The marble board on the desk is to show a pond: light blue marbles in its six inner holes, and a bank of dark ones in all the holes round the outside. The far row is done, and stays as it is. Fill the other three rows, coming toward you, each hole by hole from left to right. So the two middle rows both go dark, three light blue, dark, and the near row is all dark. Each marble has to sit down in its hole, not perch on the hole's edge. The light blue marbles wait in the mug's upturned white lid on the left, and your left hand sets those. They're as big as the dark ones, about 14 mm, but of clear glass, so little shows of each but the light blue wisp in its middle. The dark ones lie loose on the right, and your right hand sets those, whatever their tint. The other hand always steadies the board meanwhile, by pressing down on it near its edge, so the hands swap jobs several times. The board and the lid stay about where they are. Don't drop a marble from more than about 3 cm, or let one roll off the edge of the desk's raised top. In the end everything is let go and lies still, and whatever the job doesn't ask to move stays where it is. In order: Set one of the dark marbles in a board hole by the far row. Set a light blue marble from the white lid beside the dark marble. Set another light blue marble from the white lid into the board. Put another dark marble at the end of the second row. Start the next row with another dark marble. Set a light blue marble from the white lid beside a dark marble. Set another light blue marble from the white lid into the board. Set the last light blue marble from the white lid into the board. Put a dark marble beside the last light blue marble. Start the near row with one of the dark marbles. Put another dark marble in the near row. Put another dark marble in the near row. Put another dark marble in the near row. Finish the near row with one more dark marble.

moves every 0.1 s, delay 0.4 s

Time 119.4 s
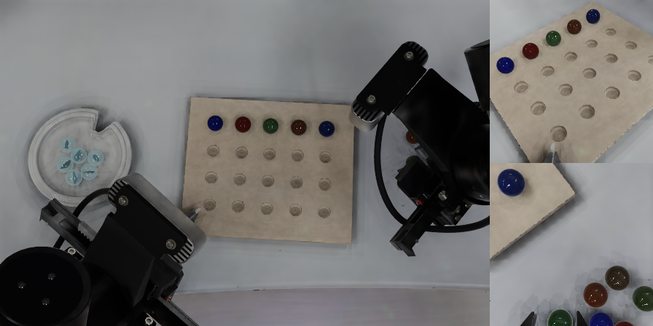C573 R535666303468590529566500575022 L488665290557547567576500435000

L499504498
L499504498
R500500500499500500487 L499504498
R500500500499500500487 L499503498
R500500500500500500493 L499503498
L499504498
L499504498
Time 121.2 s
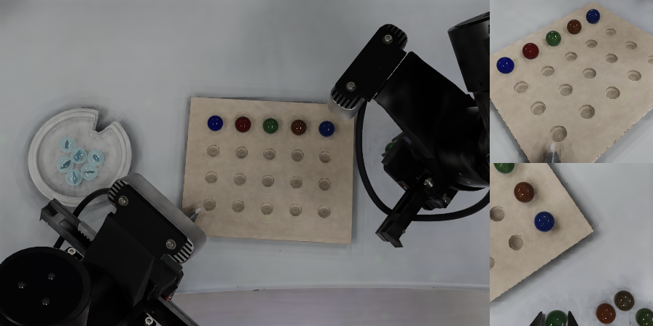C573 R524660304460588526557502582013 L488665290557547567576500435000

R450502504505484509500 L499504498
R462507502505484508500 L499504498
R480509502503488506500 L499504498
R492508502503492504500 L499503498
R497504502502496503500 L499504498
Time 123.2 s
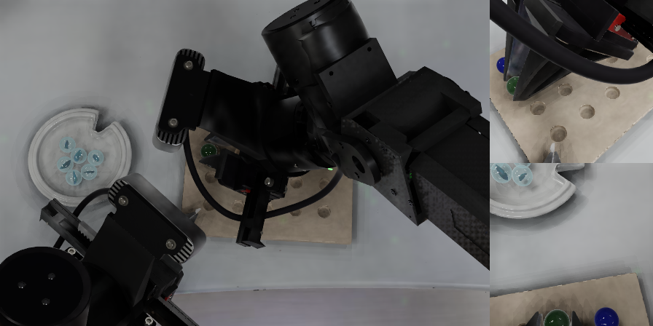C573 R490664305437576514522501597019 L488665290557547567576500435000

R501491499 L499503498
R502483499 L499504498
R508481496502503502500 L499504498
R513480493504507505500 L499504498
R528489483505512509479 L498493497
R539494477506517512479 L497482496
R545495476508519514492 L496477499496495501521
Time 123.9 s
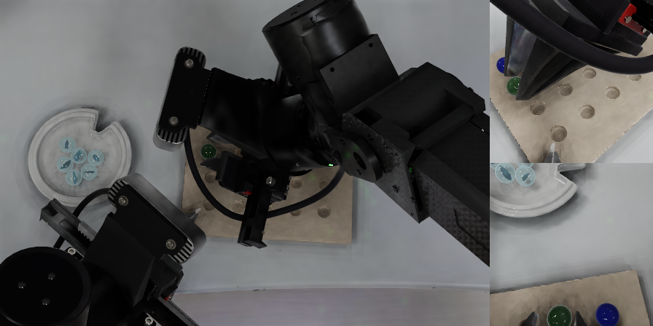C573 R491661304437576514523500597021 L488665290557547567576500435000

R544493477509519515500 L498473505495491499521
R535500483509519515500 L494476513492484498514
R526507489508519514500 L489482517489480499500
R514508498506514510500 L484485519487477499500
R504505505506509507500 L483486520486476499500
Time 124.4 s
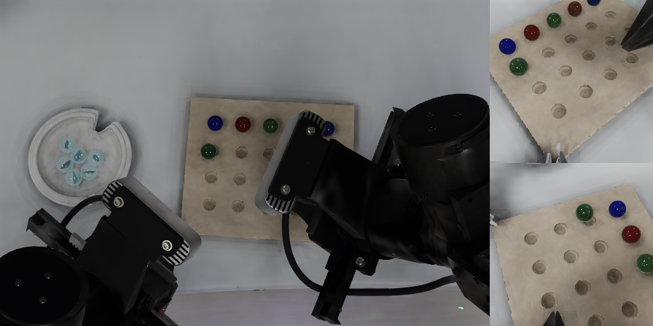C573 R511661291431563534544500590000 L485662287551557564579499439018

R501504506503505503500 L482488521486476499500
R502505504501504501500 L482489520486476500500
R503506502499503499500 L482489520487476500500
R503505501499503499500 L482489520487476500500
R503506500498503498500 L482489520487476500500
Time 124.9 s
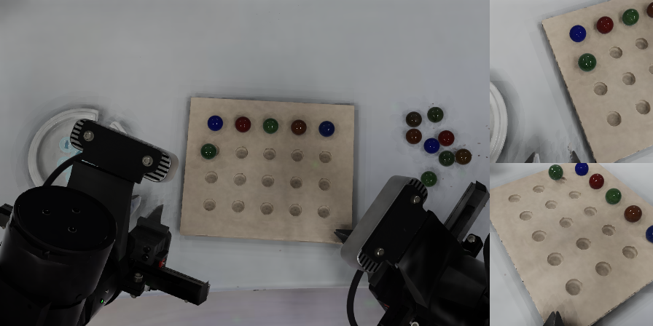C573 R518664288429549551559500581000 L477661293526576559595491470020

R503506501498502498500 L482489520487476500500
R504506500498502498500 L482490519487476501500
R503506500498502498500 L482491518487476501500
R503506499498502499500 L487491515490480501500
R504505500498502499500 L493491512493484500500
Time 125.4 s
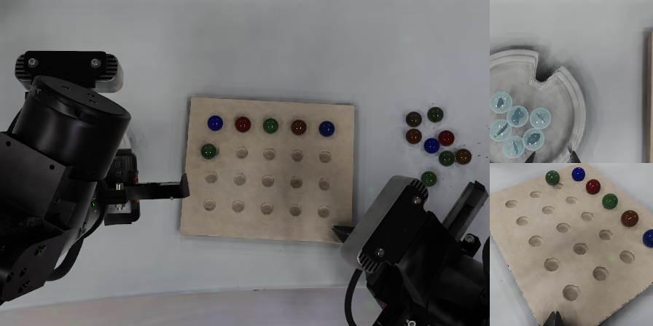C573 R517664289429548552559500580000 L467660299502592539599494509020

R504505500 L499491509499491499500
R503505499 L502492508503496498500
R502505499 L504491510505498497500
R502505499 L505491511506499497500
R503504499 L505491511506499497500
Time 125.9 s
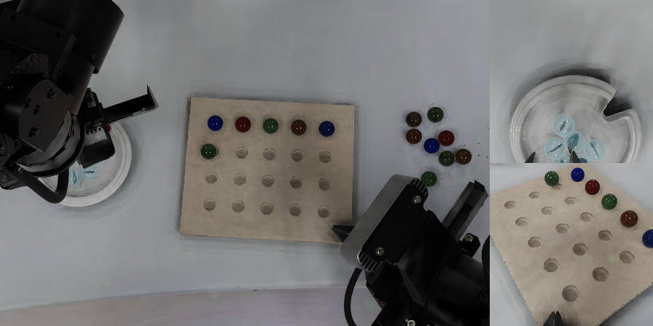C573 R517664289430548552560500580000 L460660302489598517593504536020

R503504499 L506491511506499497500
R502505499 L505492510505499497500
R502505499 L503494506503500498500
R503504499 L502496503
R503504500 L501498502
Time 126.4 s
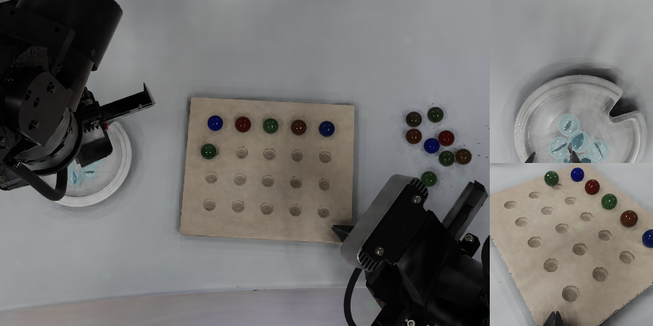C573 R517664289430548553560500580000 L460659303490598518593503538020

R503505499
R503505499
R502504499
R502504499
R503505499 L503500498504504500480
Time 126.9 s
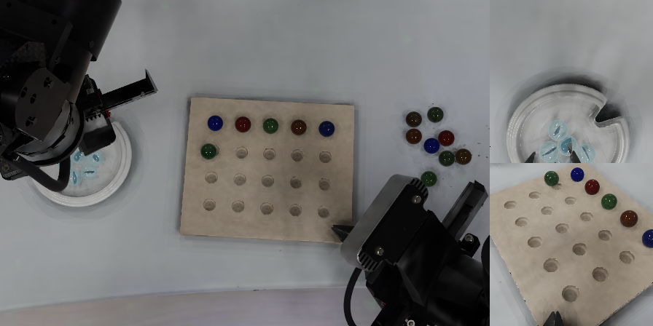C573 R517664289430548553560500580000 L461658305492597521593500538020

R503505499 L506500496507507499480
R503504499 L513500493511514499492
R503504499 L518501493515518498500
R502505499 L521500493518521498500
R502505499 L521499494519521498500
R503504499 L521499494519521498500
R503504499 L521499494518520498500
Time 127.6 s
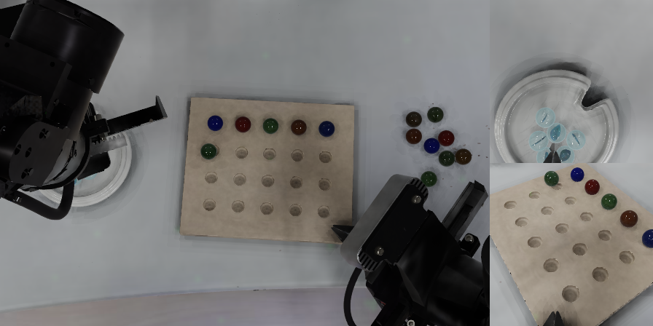C573 R517664289430548553560500580000 L465658301498594533597494523000

R504494498 L522499493518520498500
R505483497 L523498492518521497500
R497478500498499497521 L523498492519522497500
R487474507499496498521 L524497492519522497500
R471480519498494496514 L524497492519521496500
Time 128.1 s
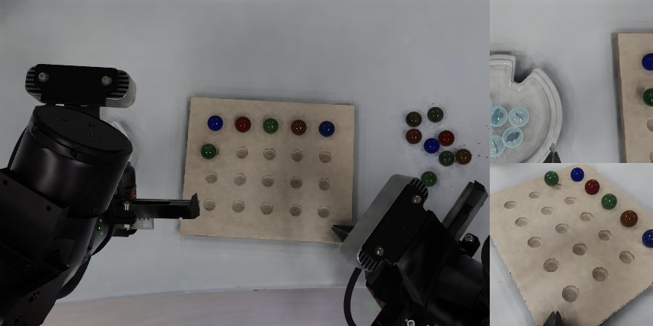C573 R518664288431549553561500580000 L474659296516582555599488488000

R456488525497492494500 L524497492519521496500
R449492529496492493500 L520504493519521496500
R448492531496493493500 L517510495519521497500
R460491524497494495500 L511513498514515498500
R472492516498495496500 L506509501509510498500
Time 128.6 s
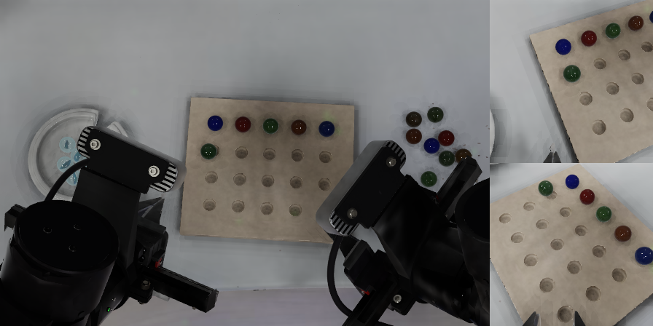C573 R513660292436560548560501580020 L482660291538566565590491457000

R485491508500496500500 L503505502505505498500
R491490504502497503500 L502505500503502499500
R492488503503497504500 L501505499
R492487504503497504500 L501505498
R492487504503498505500 L500505498
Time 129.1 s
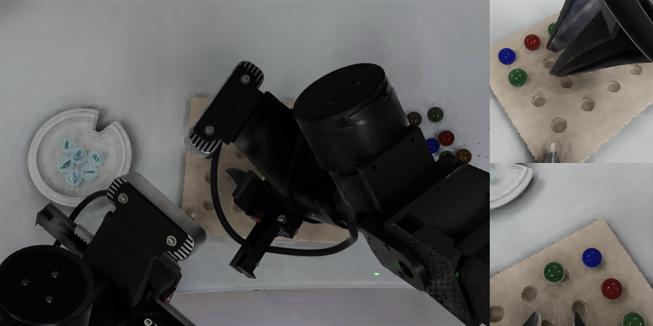C573 R496662303443574536555501584020 L487665289556550566577499436000

R492487504504498505500 L500505498
R493489503503498504500 L500505498
R496492502502498503500 L500505498
R497493501 L499505497
R498495501 L499505497
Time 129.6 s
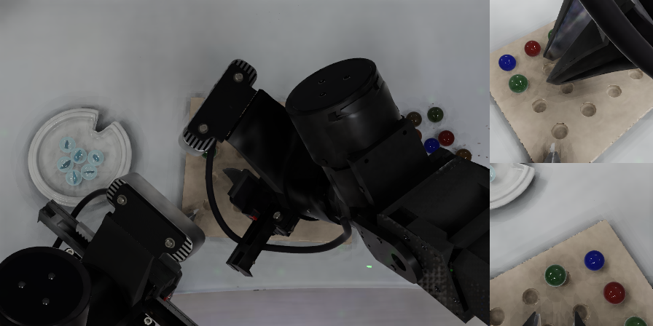C573 R496661303442573536554501584020 L487665290556548567577500436000

R499497501 L499505498
L499504498
L499504498
L499504498
L499504498
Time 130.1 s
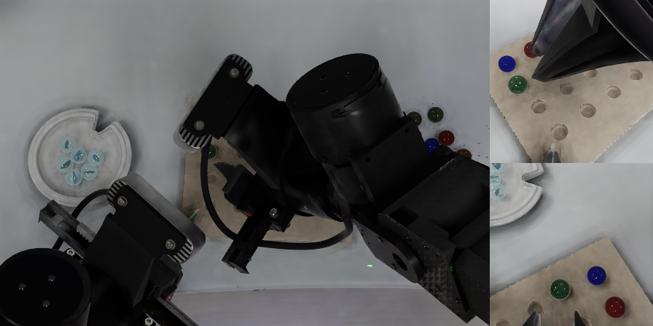C573 R494659303439571536552501585020 L488665290557548567577500436000

L499504498
L499504498
L499504498
L499503498
R497505502 L499503498
R493509505 L499503498
R492513506 L499504498
R492515504 L499503498
R494511503 L499503498
R495509503 L499503498
R497507502 L499503498
R499507501 L499504498
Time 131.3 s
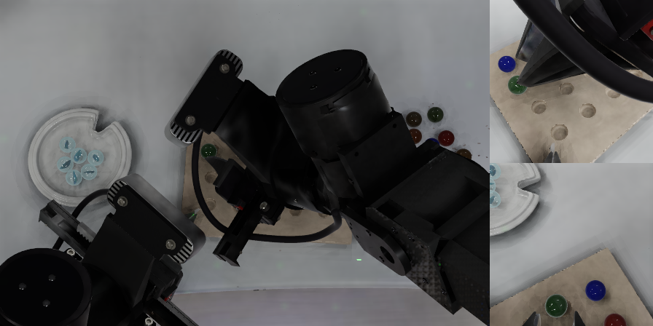C573 R492662305439570536552501586020 L488665290556548567576500436000

R500506501 L499503498
R501505501 L499503498
R501504500 L499503498
R501505500 L499503498
R501505500 L499504498
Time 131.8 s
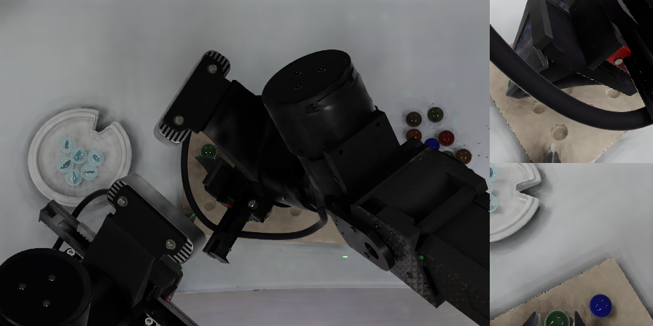C573 R490663306438570536551500586020 L488665290556548567576500436000

R501504500 L499504498
R500503500 L499503498
L499503498
L499504498
L499503498
L499503498
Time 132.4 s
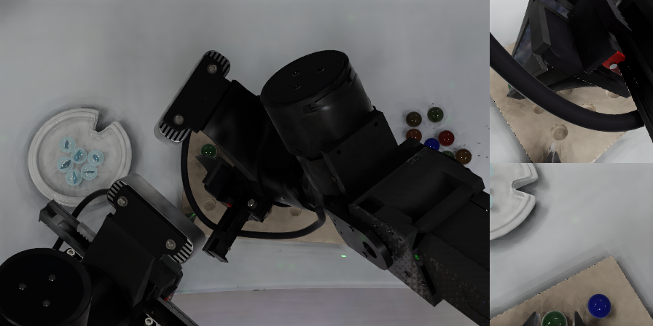C573 R490664306439570537552500586020 L488665290556548567576500436000

R500499500500501500489 L499503498
R500500500500501500489 L499503498
R500500500500500500494 L499503498
L499503498
L499503498
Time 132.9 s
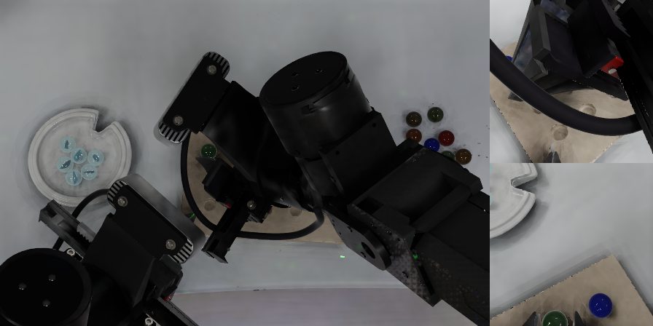C573 R490664306439571537552500585017 L488665290556548567576500436000

L499503498
R501499500500500500505 L499504498
R501498501 L499504498
R502498501 L499503498
R503499502 L499503498
R502500501 L499503498
R500500500 L499503498
L499503498
L499503498
L499503498
L499503498
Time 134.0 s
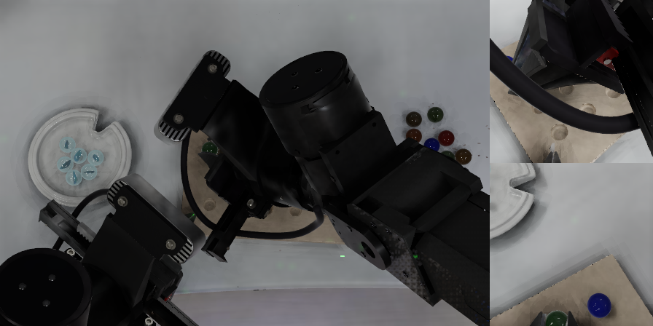C573 R490664306439571537553501585013 L488665290556548567576500436000

L499503498
L499504498
L499503498
L499503498
R501500500 L499504498
R502500500 L499504498
R502500500 L499503498
L499503498
L499503498
L499504498
L499503498
L499503498
L499503498
L499503498
L499504498
L499503498
R500500500500500500514 L499503498
R500499501500500500508 L499504498
L499503498
L499503498
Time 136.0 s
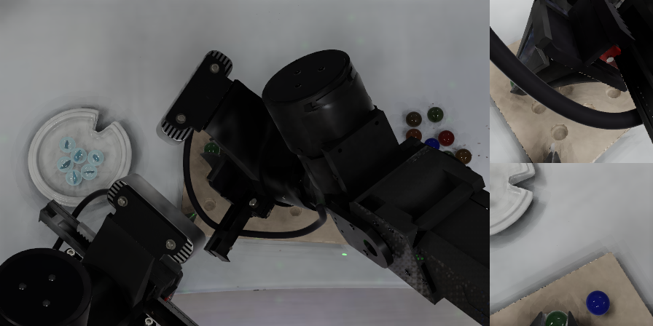C573 R491664306439571536552501585013 L488665290556548567576500436000

L499503498
L499503498
L499503498
R501492499 L499504498
R502484498 L499504498
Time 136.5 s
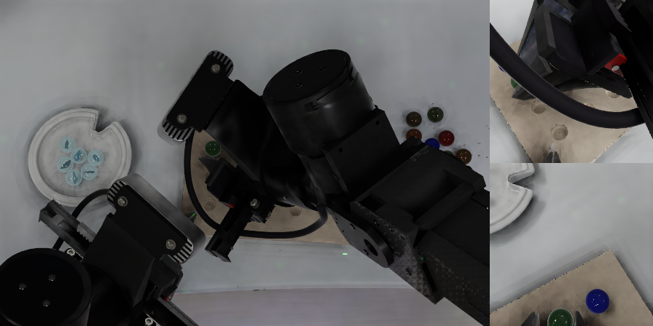C573 R491664306439571536552501585021 L488665290556548567576500436000

R507482495502501502500 L499503498
R513486491503501503500 L499503498
R528496481504503506479 L498493497
R538500473505504508479 L497482496
R544500471506505509492 L496478499496496501521
R544499472507505510500 L498473505495492499521
R535506478507505510500 L493476513492484499515
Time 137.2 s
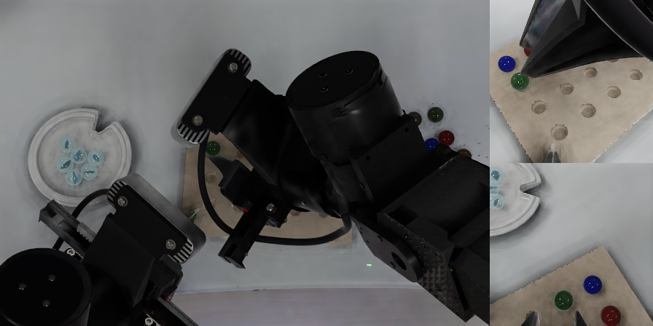C573 R495658303438568538553500585015 L487665289556548567576500436000

R526513483507504510500 L487483518489478499500
R513514493505503508500 L482487520487476500500
R503510499504502505500 L481488521486475500500
R498507502503501503500 L480489521486475500500
R500507501 L479490521487475500500
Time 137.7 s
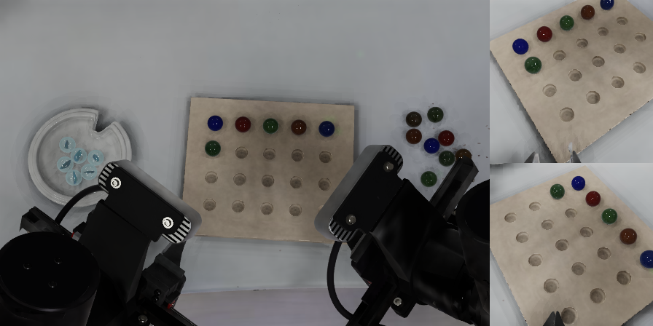C573 R518662289433555550560500580000 L483661288543564563585494448020

R501505501 L480490521487475500500
R501505499 L480490521487475500500
R501506499 L480490521487475501500
R501505499 L479490520487475501500
R501505498 L480491519486475501500
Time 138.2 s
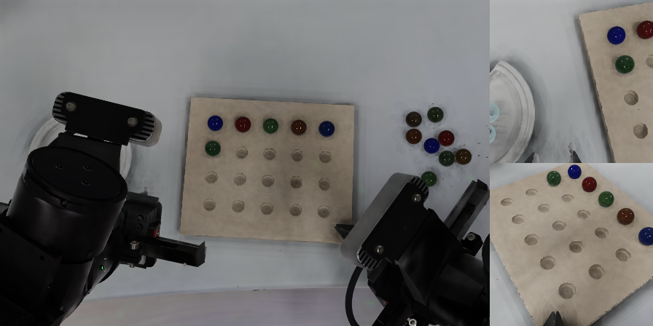C573 R518664289431549553560499580000 L473661295516584553598490485020

R502505498 L480491519486475502500
R502505499 L486492515490480501500
R501505499 L490493511494485501500
R501505498 L497492509499491500500
R502505498 L500492510503495499500
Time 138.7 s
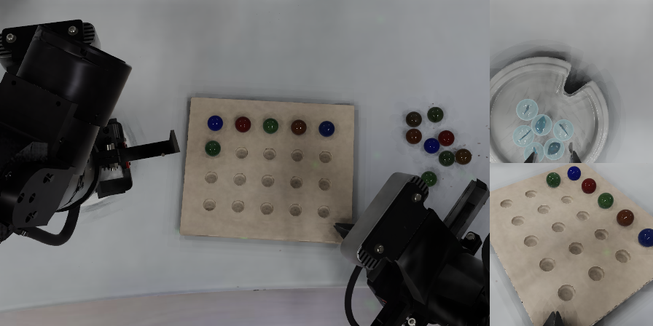C573 R518664289430548553560499580000 L463660302495596527597498525020

R502504498 L502492510505498498500
R502504498 L502492512506498498500
R501504498 L502492512506498498500
R501504498 L502492512506499498500
R502504498 L502493509505499498500
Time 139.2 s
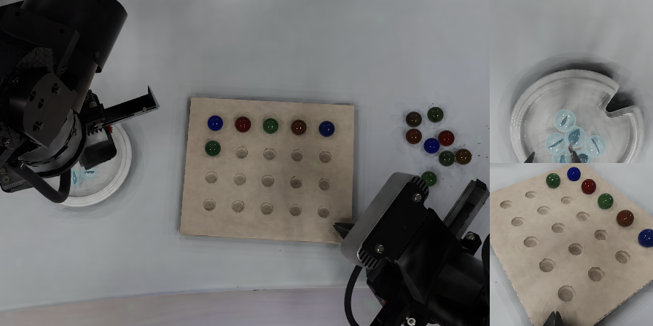C573 R518664289430548553560500580000 L460660302490598516593504536020

R502503499 L501495506504499499500
R501503498 L501496504
R501504498 L500497502
R501503499
R501503498
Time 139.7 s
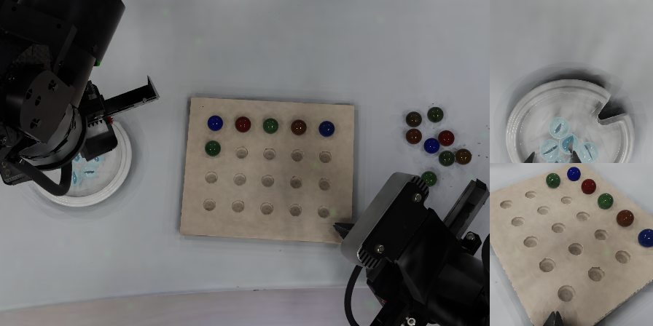C573 R518664289430548553560500580000 L461659304491598519593501537020

R501503498
R502503499
R502504499 L499506503
R501503498 L499511505
R501503498 L498516504
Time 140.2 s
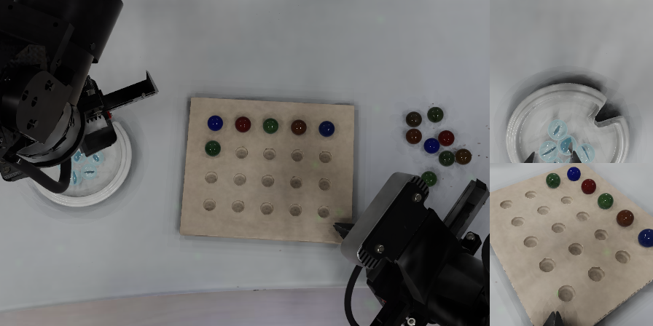C573 R518664289430548553560500580000 L461658304491597521593500538020

R501504498 L497518503
R501503498 L498515502
R501503498 L499511502
R501504498 L499509500
R501503498 L499507499
R501503498 L499506499
